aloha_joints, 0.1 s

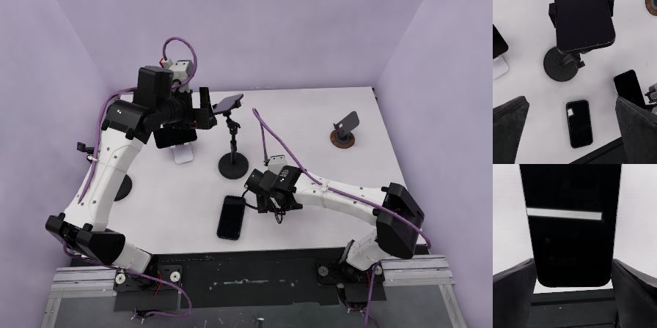R joints 58 87 64 -57 26 52, 187 -99 102, 46 -10 -88, 3 -99 13, 71. L joints -24 86 105 -57 7 -16, 338 122 342, 67 -42 -61, -31 -91 28, 87. Camera -185 7 963, 52 -1 -85, -3 -100 -1
[-0.412, 1.496, 1.828, -0.995, 0.125, -0.280, 1.00, 1.019, 1.520, 1.112, -0.992, 0.462, 0.909, 0.82]

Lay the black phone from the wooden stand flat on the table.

[-0.479, 1.540, 1.909, -1.051, 0.010, -0.506, 1.00, 1.128, 1.462, 1.023, -0.960, 0.379, 1.067, 0.35]
